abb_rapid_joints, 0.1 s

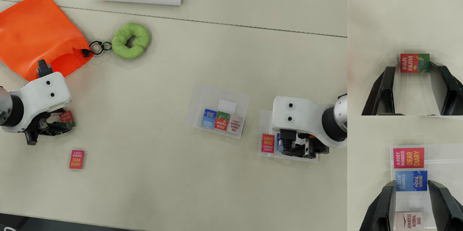R joints -62 -52 59 34 13 6 72, 315 -155 21, -5 42 -91, 100 7 -3, 31. L joints -21 71 -24 -2 -28 32 -49, 278 219 14, 31 -42 -86, -82 -57 -2, 31. Camera 65 -17 689, 36 8 -93, 22 -98 0
T_ROB_R: MoveAbsJ [-62.0,-51.6,59.5,33.9,13.3,5.7,72.5], vmax, fine, tool0;
T_ROB_R: g_MoveTo 30.6;
T_ROB_L: MoveAbsJ [-21.0,71.1,-23.6,-1.6,-28.4,31.9,-49.0], vmax, fine, tool0;
T_ROB_L: g_MoveTo 30.6;

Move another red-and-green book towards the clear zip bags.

T_ROB_R: MoveAbsJ [-61.4,-51.8,59.5,33.1,13.1,6.0,72.1], vmax, fine, tool0;
T_ROB_R: g_MoveTo 19.6;
T_ROB_L: MoveAbsJ [-20.9,71.0,-23.8,-1.9,-28.4,32.4,-48.9], vmax, fine, tool0;
T_ROB_L: g_MoveTo 21.8;
